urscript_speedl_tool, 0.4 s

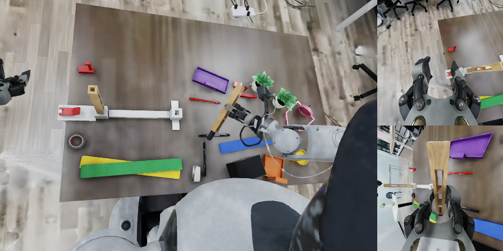R 350 719 275, -55 55 63, 75 66 7, 28. L -300 605 275, 10 56 82, 99 0 -13, 47. Camera 875, 25 94 25, 97 -26 0

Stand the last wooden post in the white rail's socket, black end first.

speedl(in_tool([-0.011, -0.087, 0.026, 0.53, 0.06, -0.51]), a=5) # right
rq_move(255) # right
speedl(in_tool([0.000, 0.000, 0.000, 0.00, 0.00, 0.00]), a=5) # left
rq_move(156) # left
